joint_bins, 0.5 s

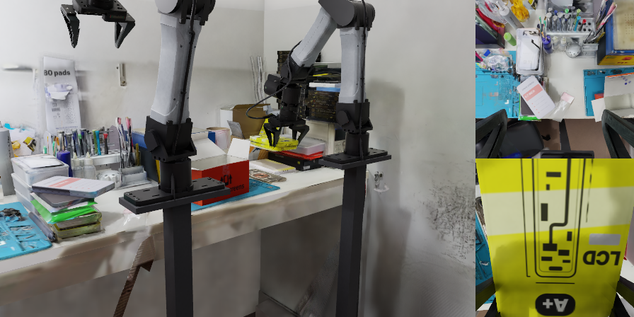R joints 3 93 43 -30 1 8, 280 -269 101, 18 -1 -98, -9 -100 -1, 89. L joints 13 77 98 -84 6 11, 274 326 410, 46 1 -89, 1 -100 0, 98. Camera -758 692 375, 78 -58 -22, -60 -80 0

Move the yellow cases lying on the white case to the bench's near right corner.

129 127 130 124 129 131 198 128 128 128 128 128 128 255
